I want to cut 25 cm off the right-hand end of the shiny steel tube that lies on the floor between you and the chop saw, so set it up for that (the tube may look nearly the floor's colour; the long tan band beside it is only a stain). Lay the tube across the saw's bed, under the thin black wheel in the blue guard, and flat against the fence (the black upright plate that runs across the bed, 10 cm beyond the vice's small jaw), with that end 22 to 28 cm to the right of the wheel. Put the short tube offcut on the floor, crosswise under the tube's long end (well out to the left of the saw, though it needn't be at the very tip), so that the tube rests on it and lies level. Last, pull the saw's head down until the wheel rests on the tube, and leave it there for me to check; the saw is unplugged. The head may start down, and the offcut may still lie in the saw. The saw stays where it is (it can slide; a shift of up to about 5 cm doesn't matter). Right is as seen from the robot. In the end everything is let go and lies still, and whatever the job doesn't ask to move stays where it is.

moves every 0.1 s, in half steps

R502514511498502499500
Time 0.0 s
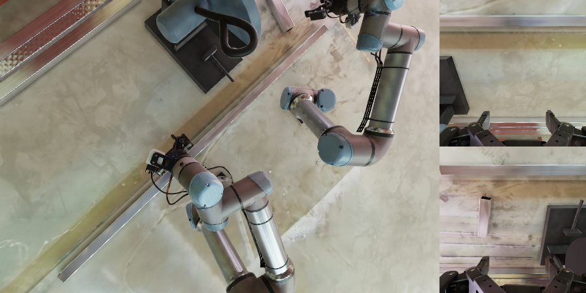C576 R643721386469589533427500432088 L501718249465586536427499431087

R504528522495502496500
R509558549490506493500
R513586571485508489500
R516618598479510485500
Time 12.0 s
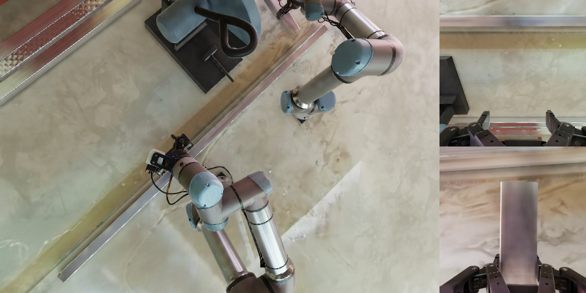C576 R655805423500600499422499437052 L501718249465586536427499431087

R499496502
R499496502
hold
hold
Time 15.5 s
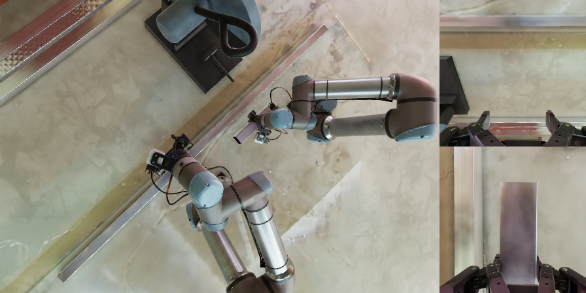C576 R615803274500600500568500427052 L501718249465586536427499431087

R499602467501494498490
R503582485
R505556494501500498528
R504534498501500498528
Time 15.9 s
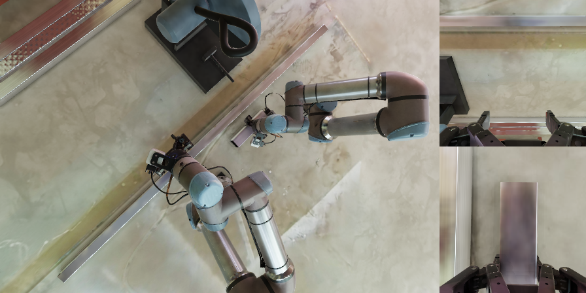C576 R614813271500600501570501428052 L501718249465586536427499431087

R503520500501500498528
R504512501500500500528
R504508501498500499526
R504506501498500499511
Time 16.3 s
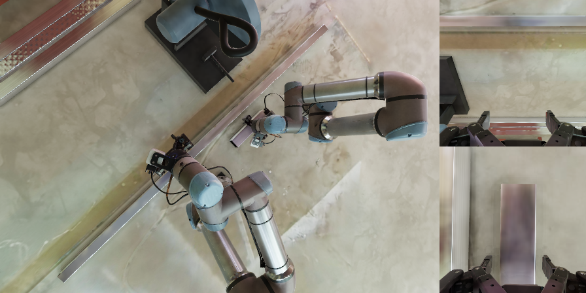C576 R614815271500600501570501428080 L501718249465586536427499431087

R504504501
hold
hold
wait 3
R498480499
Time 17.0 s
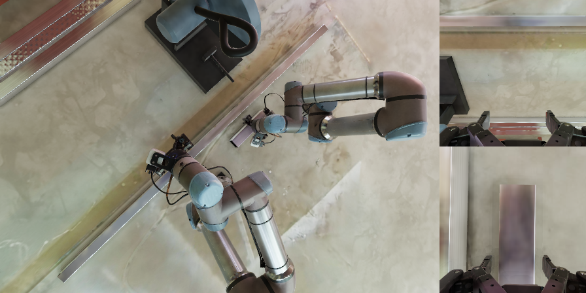C576 R615815272501600500570500428080 L501718249465586536427499431087

R498462499
R497418500
R496380499
R505348528502514501500 L512506504497506500500
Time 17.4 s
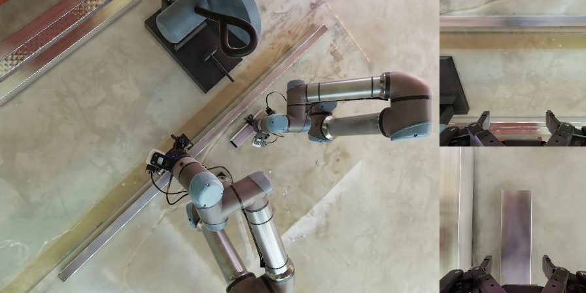C576 R615808272501600500570500428080 L501718249465586536427499431087

R513328554502530501500 L523514506496510499500
R527352606502558501500 L549528513493522500500
R541382648502580501500 L570542519488530499500
R553416683502600501500 L599560527483542500500
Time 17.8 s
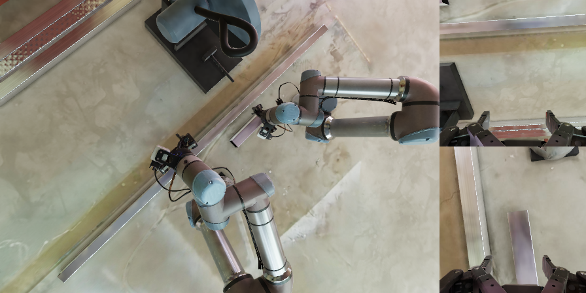C576 R617790282501600500554500416080 L506720250468588536422497437087

R559442702502610501500 L622572533480552500500
R564460713500616500500 L640584539477562501500
R566470717500620500500 L652590542474566501500
R567474718502620501500 L659594543473570500500
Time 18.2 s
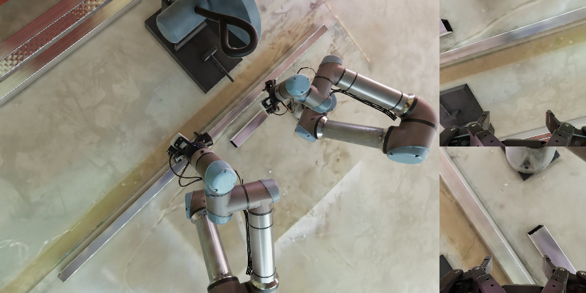C576 R624784308501600500509500400080 L522730255477591535410493458087

R569476719502622501500 L662596542473570500500
R575478711503622502500 L663596541473570500500
R581480706506622502500 L664598539474568501500
R589482692512620504500 L665598537474566501500
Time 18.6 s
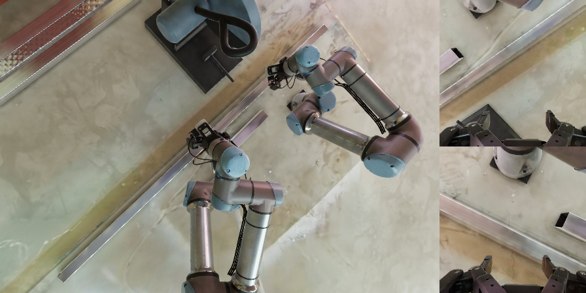C576 R632782334501600501459501409080 L541741261486594530401489487087

R597484680515620503500 L668596537474564501500
R607490666521620505500 L668596534474562501500
R614494653524620505500 L669596533474562501500
R624500636529618504500 L669596533477560501500
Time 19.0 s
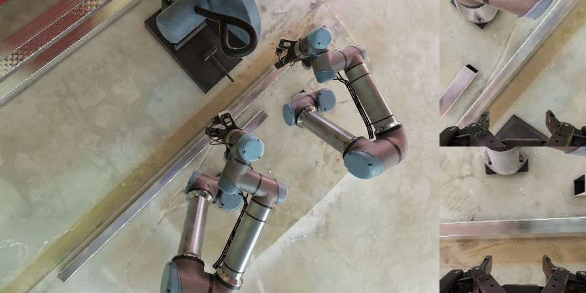C576 R644780354501600508420506440080 L561753265493597523402489514087

R632504625532618503500 L670596531477558501500
R640506610536616501500 L670596531478556499500
R644508601537616500500 L671596529480556500500
R649510595539614501500 L669596528480554500500
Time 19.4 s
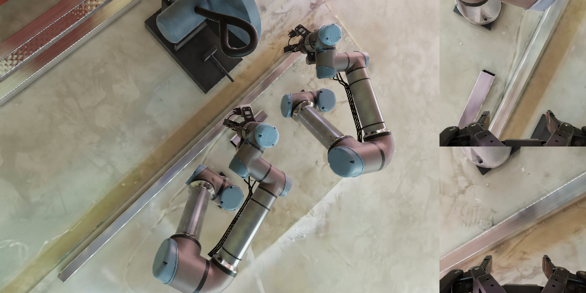C576 R661781369507598520402510486080 L582764269497599515408491538087

R649512590540614499500 L671596527480554500500
R652512587542614500500 L668594527480552500500
R653512585542614500500 L665594525480552500500
R643512578538608498500 L649586523482546502500
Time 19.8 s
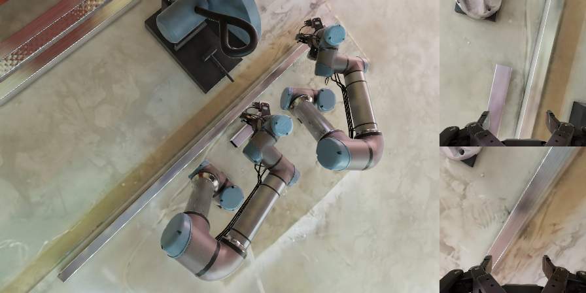C576 R679783380519593530407509534080 L602775273499600507419495558087

R632512573536600498500 L635576521483542500500
R607508557528582498500 L608558518487532501500
R585506546523564499500 L584546513490526500500
R557504531516542499500 L556530508493516500500
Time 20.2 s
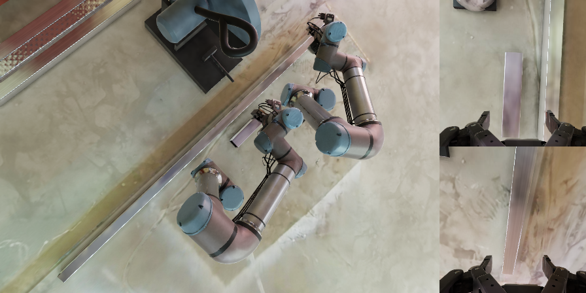C576 R692784387531589532425503566080 L615783275499600501428499569087

R534502517510526500500 L535518506496510499500
R517502510506514499500 L519510504498506499500
R509500504503506500500 L510504503
R505500504 L506502502
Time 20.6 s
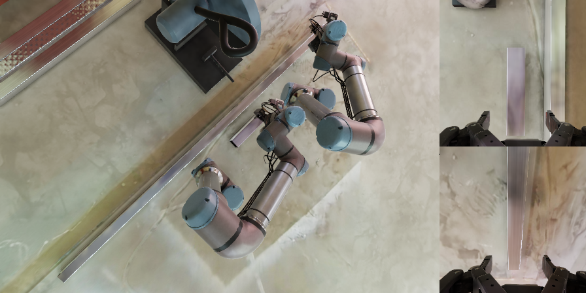C576 R695784389534588532431501572080 L618785276500600500430500572087

hold
hold
hold
hold
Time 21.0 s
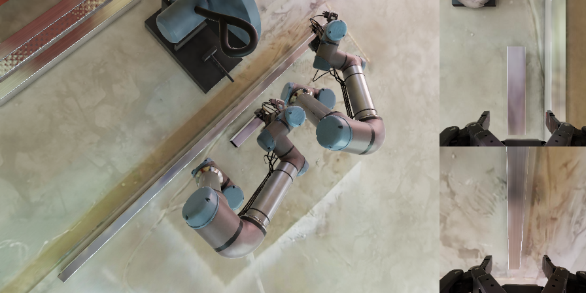C576 R696784389534588532431500572080 L619785276500600500431500572087

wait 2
L495514496
L492530494
L485564487
L477596481
L475622480500498500494
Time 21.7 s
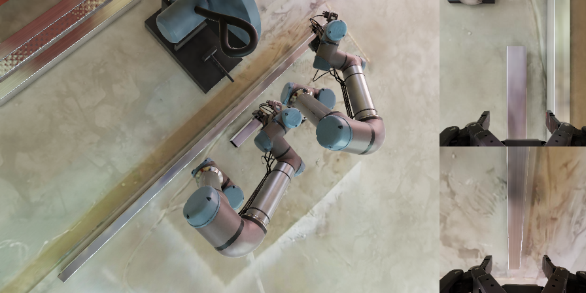C576 R696784389534588532431501572080 L618791275500600500431500572087

L475640480500498500494
L479636485500498500485
L484628488499498502485
L489606492499500502488
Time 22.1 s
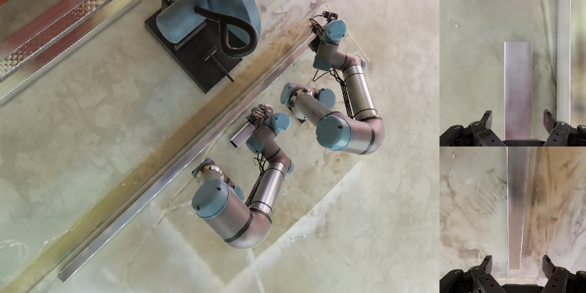C576 R696784389534588532431501572080 L616807273500600500430500572078

L494588495499500502489
L495560496500500500493
L497536498500500500495
L497518498500500500460
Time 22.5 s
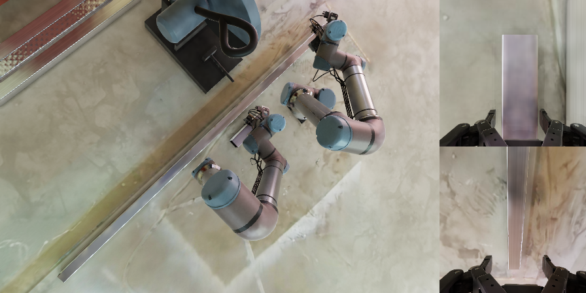C576 R696784389534588532431501572080 L615815273500600500430500572069

L497506498500500500460
L497500498500500500460
L496496499500500500460
L497488500500500500460
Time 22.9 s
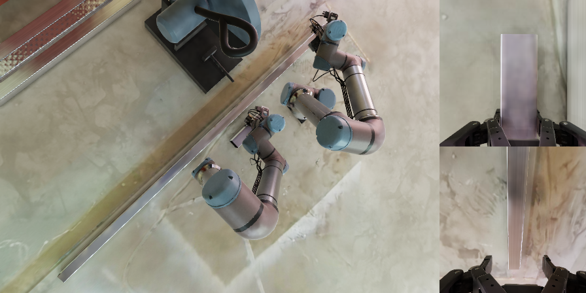C576 R696784389534588532431501572080 L615816272500600500430500572051

L497480500500500500460
L497466500500498500460
L499454502500498500460
L500448500
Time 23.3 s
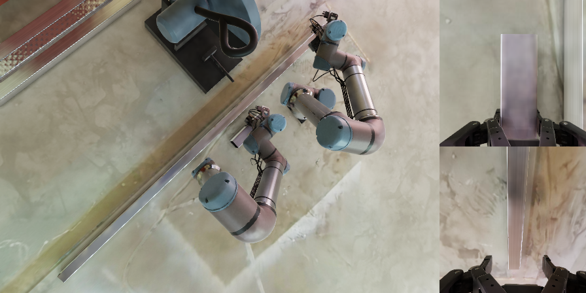C576 R696784389534588532431501572080 L615812272500600500430500572051

L500444500
L500450500
L500458500
L502470501
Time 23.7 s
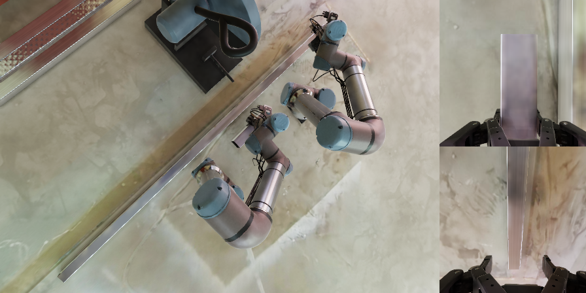C576 R696784389534588532431501572080 L615807272500600500430500571051

L502480501
L500488503
L500494500
L500496500
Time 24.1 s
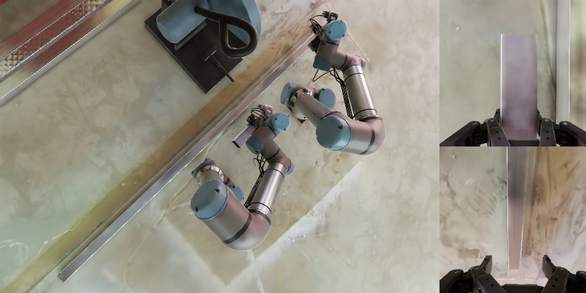C576 R696784389534588532431501572080 L615805272500600500430500571051

hold
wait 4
L490486500
L481470499
L449444495500498500490
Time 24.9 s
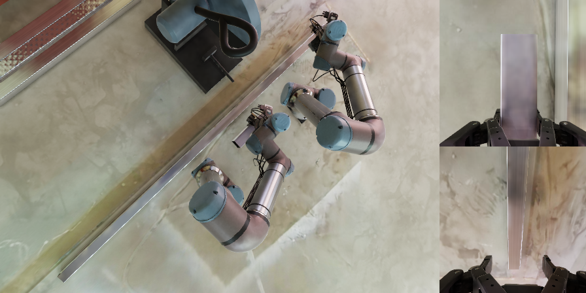C576 R696784389534588532431501572080 L614803272500600500430500571051

L421422493500494500490
L376424487500482500490
L338432482500470500490
L307452477500458500490
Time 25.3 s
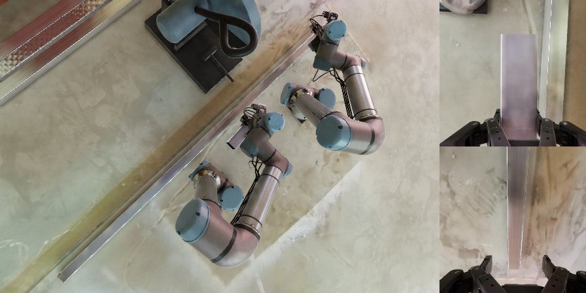C576 R696784389534588532431501572080 L601794271500600500425500567051

L288470473500450500490
L277484468500444500490
L272490467500442500490
L270494463499442502490
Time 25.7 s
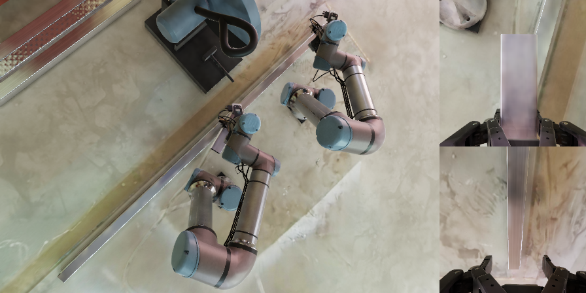C576 R696784389534588532431501572080 L575791269500600501412500548051

L272496461499442502490
L271498456499444502490
L272498454500446500490
L271500451500450500490
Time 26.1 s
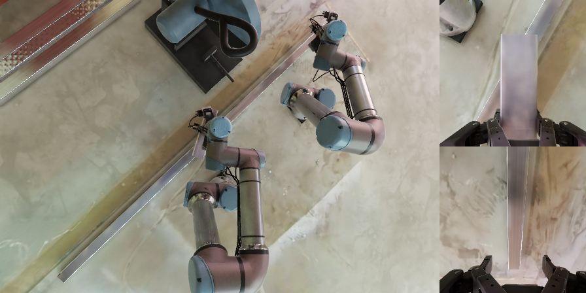C576 R696784389534588532431501572080 L547791264500600500404500526051

L272502447500452500490
L272504440500454500490
L273504435500456500490
L274506431500458500490
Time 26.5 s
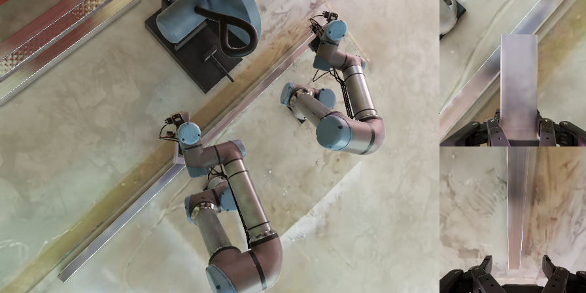C576 R696784389534588532431501572080 L520791258500600500400500507051

L276508428500460500490
L277510423500464500490
L279510420500466500490
L280512416500468500490
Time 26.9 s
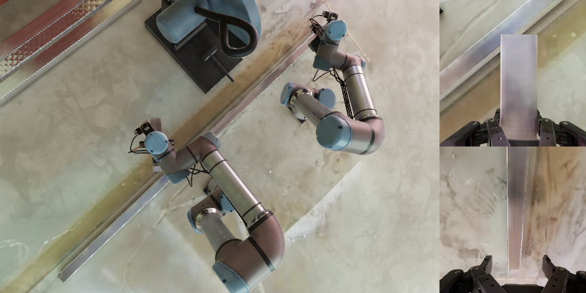C576 R696784389534588532431501572080 L493791249500600500400500491051

L281512414500468500490
L281514414500468500490
L281514414498468499490
L281514414498468499490
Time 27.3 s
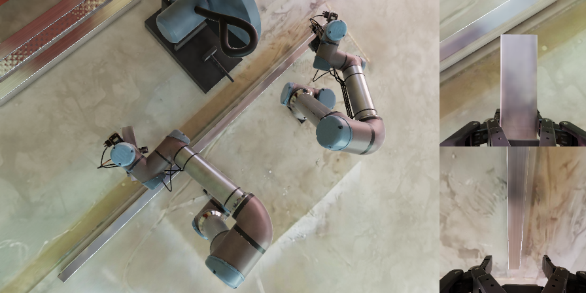C576 R696784389534588532431501572080 L467792240500600500402500478051

L281514414498468499490
L282514412500468500490
L282516412500468500490
L282516412500468500490
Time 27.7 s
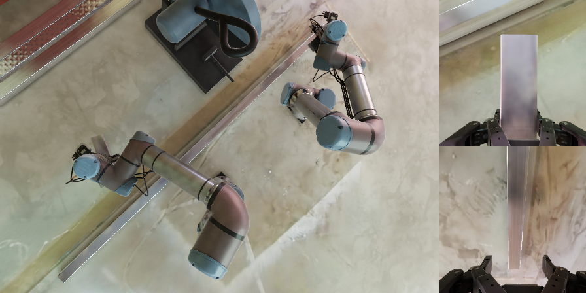C576 R696784389534588532431501572080 L441794230500600500406500465051

L282516412500468500490
L282516412500468500490
L282516412498468499490
L284516414498468499490
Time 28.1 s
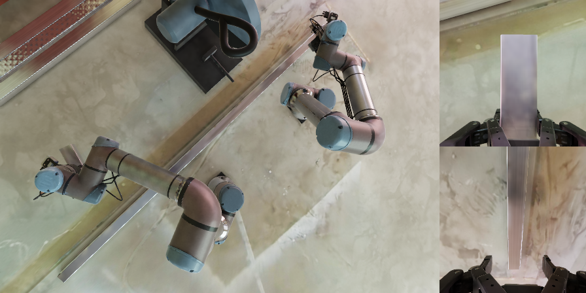C576 R696784389534588532431501572080 L414795220500600500412500453051

L285516412498468499490
L285516412500468500490
L285516412500468500490
L287520413500470500490
